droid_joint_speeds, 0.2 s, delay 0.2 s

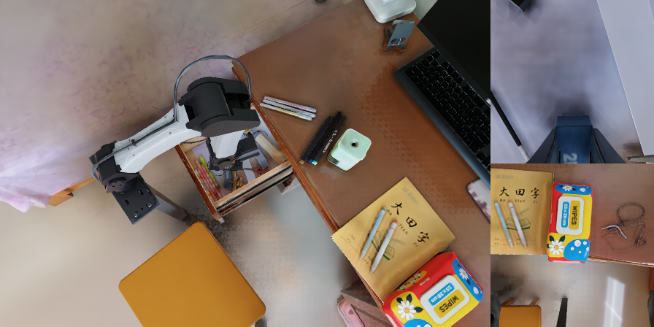R joints -13 76 99 -83 -7 -12, 275 -350 331, 52 0 -86, 2 -100 1, 98. L joints -18 151 47 19 -11 -69, 268 255 -234, 14 15 -98, 79 -62 2, 22. Camera 137 -5 786, 16 21 -96, 79 -61 0

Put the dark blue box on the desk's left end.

[0.00, 0.00, 0.00, 0.00, 0.00, 0.00, 0.00, 0.26, -0.21, 0.02, -0.16, 0.02, 0.27, 0.88]
